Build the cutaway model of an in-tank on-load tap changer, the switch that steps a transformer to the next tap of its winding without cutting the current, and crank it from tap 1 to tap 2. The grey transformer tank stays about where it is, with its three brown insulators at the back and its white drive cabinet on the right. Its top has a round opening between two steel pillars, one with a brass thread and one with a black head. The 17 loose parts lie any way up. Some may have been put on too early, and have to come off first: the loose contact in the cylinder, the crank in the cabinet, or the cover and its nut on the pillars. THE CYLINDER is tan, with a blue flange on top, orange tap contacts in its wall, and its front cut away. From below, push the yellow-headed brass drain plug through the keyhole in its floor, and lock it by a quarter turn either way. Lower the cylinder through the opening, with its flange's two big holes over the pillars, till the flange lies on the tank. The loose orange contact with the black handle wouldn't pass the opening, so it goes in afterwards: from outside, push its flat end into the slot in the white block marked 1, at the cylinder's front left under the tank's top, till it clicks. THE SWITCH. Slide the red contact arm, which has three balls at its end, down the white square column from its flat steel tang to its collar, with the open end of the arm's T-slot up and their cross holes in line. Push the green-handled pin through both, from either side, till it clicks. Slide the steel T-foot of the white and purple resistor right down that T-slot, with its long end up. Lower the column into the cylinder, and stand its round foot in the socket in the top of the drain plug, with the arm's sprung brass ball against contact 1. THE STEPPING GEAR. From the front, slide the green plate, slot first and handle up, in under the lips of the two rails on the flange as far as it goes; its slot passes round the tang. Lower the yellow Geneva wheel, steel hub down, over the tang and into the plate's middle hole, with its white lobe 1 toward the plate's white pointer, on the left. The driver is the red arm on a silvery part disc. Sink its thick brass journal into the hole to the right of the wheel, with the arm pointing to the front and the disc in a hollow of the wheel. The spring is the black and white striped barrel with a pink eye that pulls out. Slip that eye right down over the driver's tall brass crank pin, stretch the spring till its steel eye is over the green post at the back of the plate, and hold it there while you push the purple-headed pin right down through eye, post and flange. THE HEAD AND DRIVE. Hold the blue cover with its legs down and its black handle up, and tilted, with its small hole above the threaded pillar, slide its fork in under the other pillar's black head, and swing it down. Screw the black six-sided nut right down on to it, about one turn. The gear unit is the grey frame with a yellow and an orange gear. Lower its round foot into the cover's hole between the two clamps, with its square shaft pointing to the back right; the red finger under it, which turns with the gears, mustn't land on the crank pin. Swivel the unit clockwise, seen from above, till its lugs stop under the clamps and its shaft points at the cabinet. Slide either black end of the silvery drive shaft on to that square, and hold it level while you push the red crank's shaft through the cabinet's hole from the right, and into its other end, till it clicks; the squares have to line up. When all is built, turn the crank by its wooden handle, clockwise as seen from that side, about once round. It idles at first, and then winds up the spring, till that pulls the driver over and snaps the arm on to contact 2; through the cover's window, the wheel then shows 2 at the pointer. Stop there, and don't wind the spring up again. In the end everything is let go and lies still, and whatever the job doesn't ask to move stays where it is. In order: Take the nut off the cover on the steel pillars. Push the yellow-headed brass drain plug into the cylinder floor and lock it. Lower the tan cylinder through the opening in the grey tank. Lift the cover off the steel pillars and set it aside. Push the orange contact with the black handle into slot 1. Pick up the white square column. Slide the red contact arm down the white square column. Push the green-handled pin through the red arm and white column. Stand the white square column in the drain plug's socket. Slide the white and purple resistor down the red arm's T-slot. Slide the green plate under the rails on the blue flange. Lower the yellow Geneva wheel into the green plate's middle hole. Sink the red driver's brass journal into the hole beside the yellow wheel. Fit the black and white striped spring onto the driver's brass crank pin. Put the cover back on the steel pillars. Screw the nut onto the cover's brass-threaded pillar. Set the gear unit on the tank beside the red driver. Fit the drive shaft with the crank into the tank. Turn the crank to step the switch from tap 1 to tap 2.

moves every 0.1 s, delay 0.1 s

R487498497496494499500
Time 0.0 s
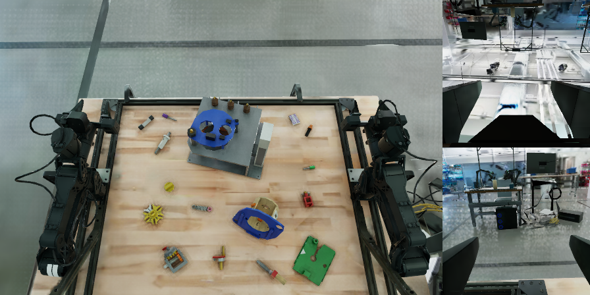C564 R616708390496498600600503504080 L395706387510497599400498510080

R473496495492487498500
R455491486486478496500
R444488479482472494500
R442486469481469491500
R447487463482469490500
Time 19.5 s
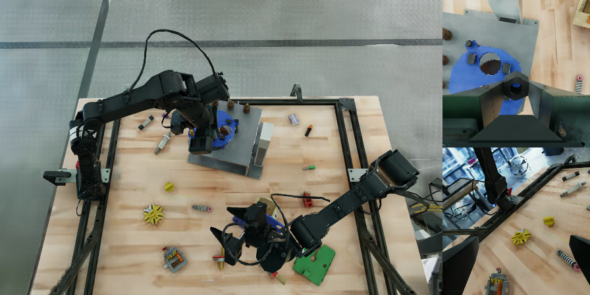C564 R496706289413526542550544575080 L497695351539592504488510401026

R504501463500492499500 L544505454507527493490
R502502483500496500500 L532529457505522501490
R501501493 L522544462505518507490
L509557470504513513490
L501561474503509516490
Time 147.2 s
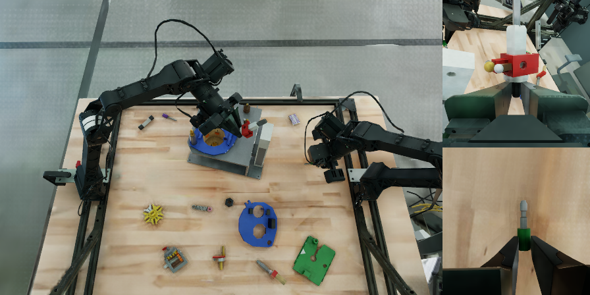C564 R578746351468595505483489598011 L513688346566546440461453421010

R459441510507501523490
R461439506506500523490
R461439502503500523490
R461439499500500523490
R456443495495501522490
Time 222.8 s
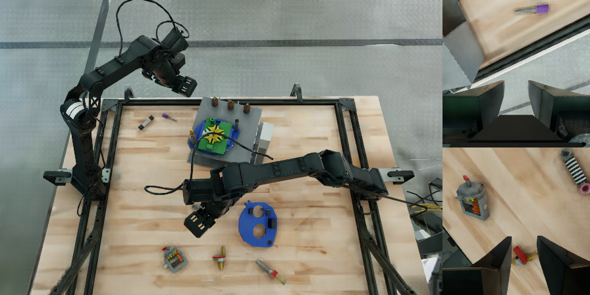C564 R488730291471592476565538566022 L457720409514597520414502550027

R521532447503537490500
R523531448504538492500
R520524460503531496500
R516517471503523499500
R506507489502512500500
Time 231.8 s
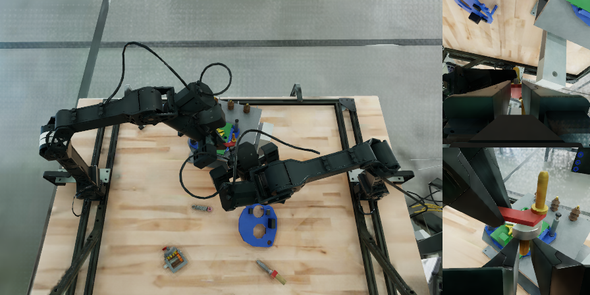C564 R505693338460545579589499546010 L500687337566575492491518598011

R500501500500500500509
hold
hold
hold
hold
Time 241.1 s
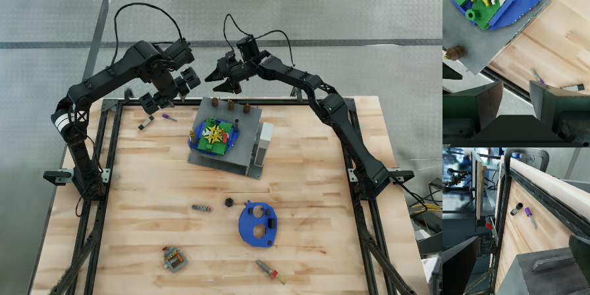C564 R485730420408535481531593519079 L460710386513599511416517448030

L463550523490479506500
L468552523490478502500
L474553526490475495500
L480554529491472490500
L485544523493477490500
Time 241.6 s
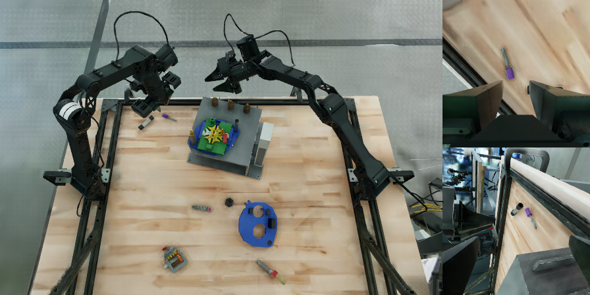C564 R485730420408534481531593519079 L443735398507600497442502418030

L487533517495483492500
L493515507497492496500
L498505502499497498500
hold
hold
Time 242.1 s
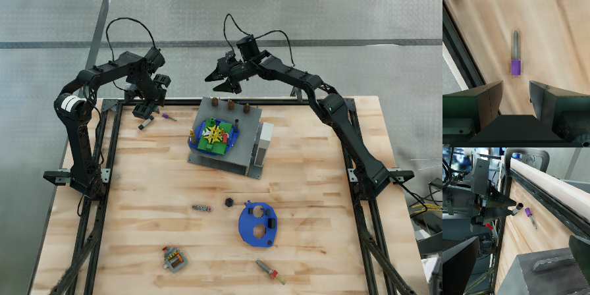C564 R485730420408534481531593519079 L439746404518598494461501408030

hold
hold
L502508499500500501500
L503514499499500502500
L502516498
L501514498
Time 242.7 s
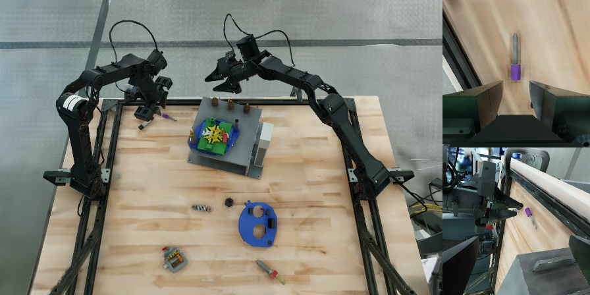C564 R485729420408534481531593519079 L440749403517598493460500408030

L502511499
L502509499
L500506499
L500505499
L501504500
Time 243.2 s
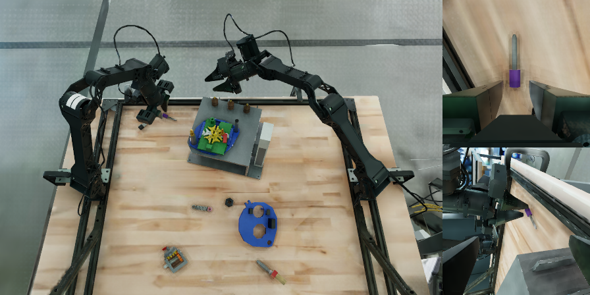C564 R485729420408534481531593519079 L441753403517598493460500408030

L501505499
L501506499
L500505500
L500503500
L500503500
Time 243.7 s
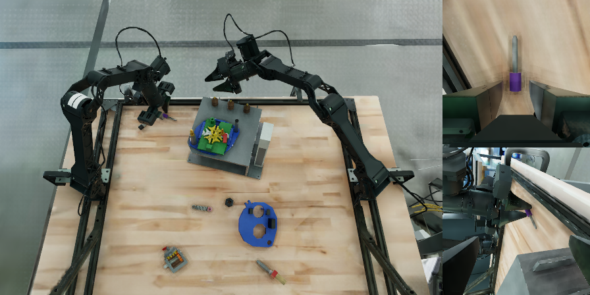C564 R485729420408534481531593519079 L441755403517598493460500408030

L500503500
hold
L500501499500499500470
L500500499500499500470
L499500499500500501482
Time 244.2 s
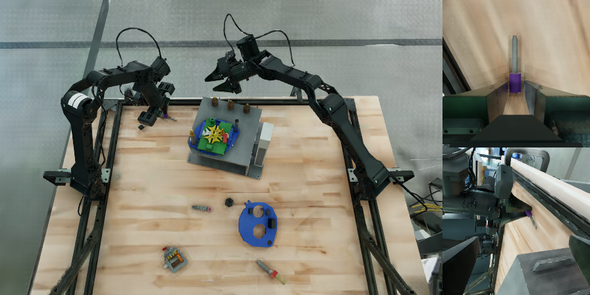C564 R485729420408534481531593519079 L441756403517598493461500408015

L499501500500500501489
L500500501500500500489
L500500500500500500489
hold
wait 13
R494489494503501501460 L500494500
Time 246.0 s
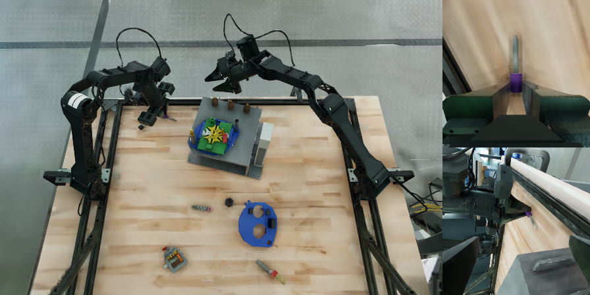C564 R485729420408534481531593519079 L441756402516598493461500408012

R487478488505502501460 L500488500
R479461480509503502465 L504477500501503498490
R475449475511504502484 L507470499502507496490
R476443472512505503494 L517474497507518490490
R478441470512505503500 L524481497510527484490
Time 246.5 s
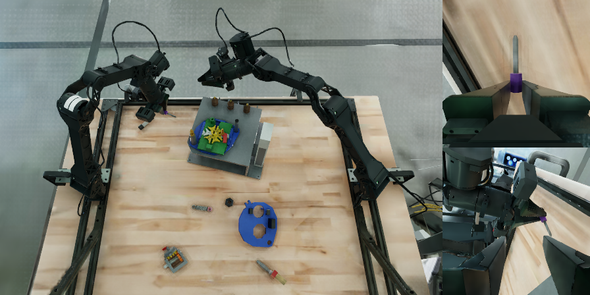C564 R476713412407534490530590531032 L443747402519598494455503411012

R482443469511506504500 L527484495512532482490
R485442468510506505500 L526483495513531483490
R487446461510504505500 L525482494516530484490
R489450456511503504500 L524480494517530484490
R490460448512501502500 L523480493518530485490
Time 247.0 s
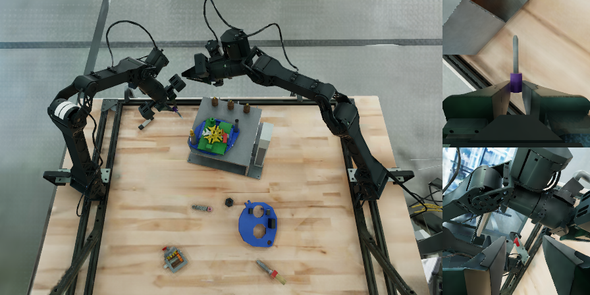C564 R467685395404528503527585545032 L456739400545589498423538449012

R492466442513500501500 L522480493519530485490
R494481438515497499500 L521481493520529485490
R496491435516495497500 L520480494521528484490
R499506435516493495500 L519479492522527485490
R501514435516491493500 L519479492523526485490
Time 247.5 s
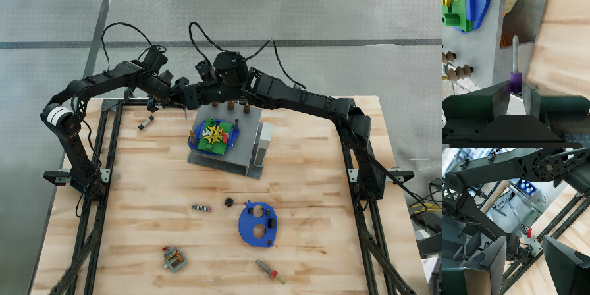C564 R464674364404528505524570567032 L466729397567575498426567507012

R503524438517490492500 L517479491524525485490
R505529439517489491500 L516479491525525485490
R508537443517489490500 L515479490526524486490
R510540446516489490500 L515479490527523485490
R512546452515490490500 L514479489527522485490
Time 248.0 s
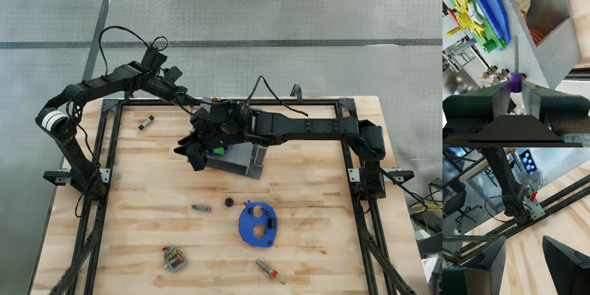C564 R467688333409542496517544588032 L475719393582557493459566563012

R514549456515490489500 L512479489528522485490
R515556465513492488500 L511479487528521484490
R515559471512494487500 L510479487528520484490
R515564480509497486500 L508479486528519484490
R515566488508500485500 L507479485529518484490
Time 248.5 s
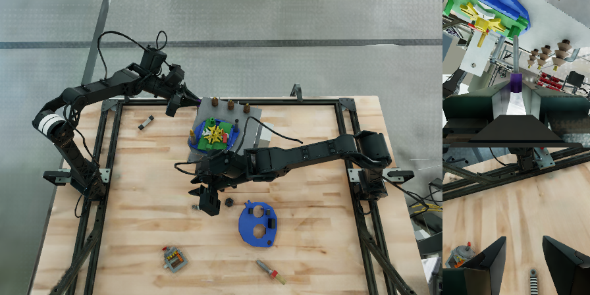C564 R476715314421561495509520598032 L481709387591538484502532595012

R517567493507501485500 L505483487523515486490
R519566495507502485500 L504485490518511489490
R517553496505501488500 L501492495509505495490
R513539499504501491500 L500497499503501498490
R506518500502500496500
